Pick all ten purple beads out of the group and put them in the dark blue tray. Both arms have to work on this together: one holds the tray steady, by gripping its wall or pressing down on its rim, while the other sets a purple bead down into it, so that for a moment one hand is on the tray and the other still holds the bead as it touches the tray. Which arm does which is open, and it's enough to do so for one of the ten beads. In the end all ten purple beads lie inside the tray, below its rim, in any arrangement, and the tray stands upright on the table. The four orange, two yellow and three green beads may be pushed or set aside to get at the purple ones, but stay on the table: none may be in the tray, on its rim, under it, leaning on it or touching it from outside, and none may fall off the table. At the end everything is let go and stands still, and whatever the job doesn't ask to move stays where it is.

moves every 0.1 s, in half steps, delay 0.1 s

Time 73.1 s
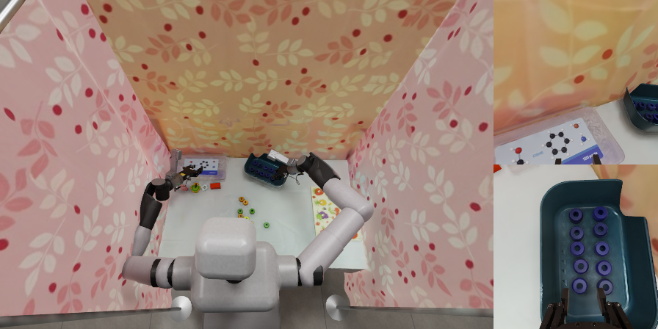C563 R543818395456587523547501588036e601728313 L437804397545556570589480459041e385774273

R594438475e555492431
R570456480
R553470486
R526482495
R510492501
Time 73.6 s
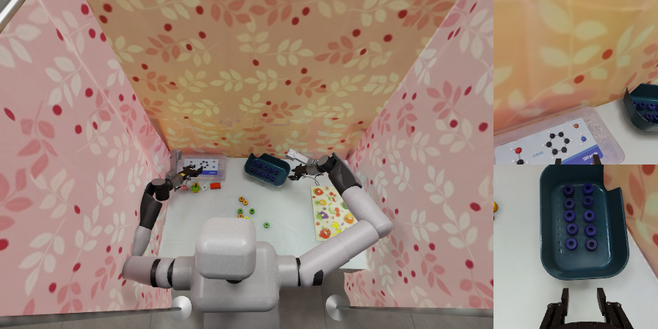C563 R559809390456587524548500588036e610725302 L437804397545556570589480459041e385774273

hold
hold
hold
hold
hold
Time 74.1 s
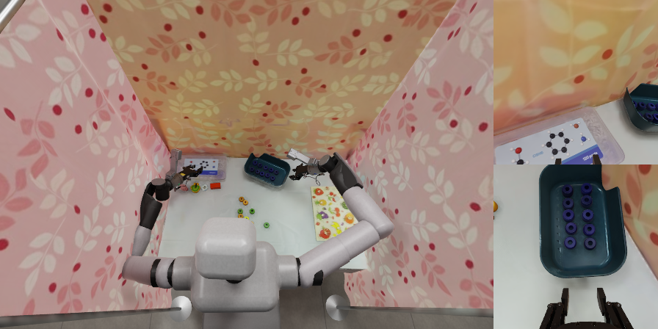C563 R559808390456587524548500588036e610725301 L437804397545556570589480459041e385774273

hold
hold
hold
hold
hold
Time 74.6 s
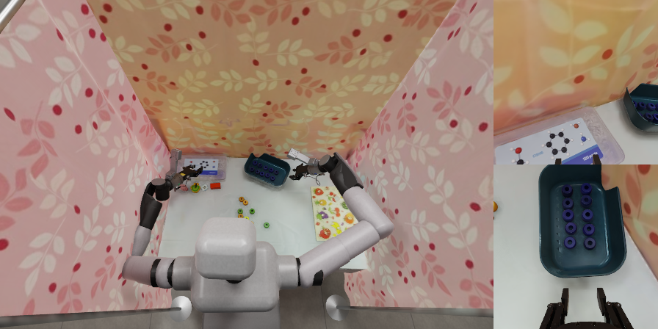C563 R559808391456587524548500588036e610725301 L437804397545556570589480459041e385774273

hold
hold
hold
